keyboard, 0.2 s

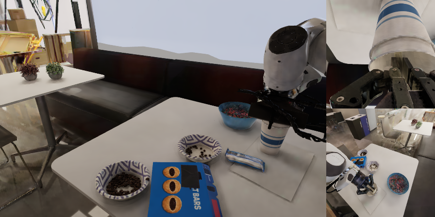R 380 318 621, 36 79 50, -81 0 58, 12. Camera 445, 0 41 91, 100 1 0

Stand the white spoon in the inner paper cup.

> z13
